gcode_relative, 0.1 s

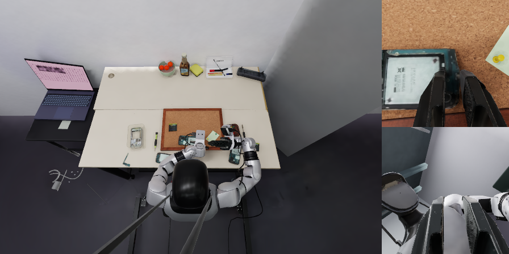R 226 -88 268, -15 89 43, 36 46 -81, 18. L 331 -44 31, 64 -5 -77, -7 -100 0, 14. Camera -46 -2 1002, 44 1 -90, 1 -100 -1

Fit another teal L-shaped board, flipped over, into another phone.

T1 G91 G1 X0.0 Y0.0 Z0.0 A0.0 B0.0 C0.0 S19.4
T2 G91 G1 X0.0 Y-0.6 Z-0.1 A-0.1 B0.1 C-0.1 S9.8
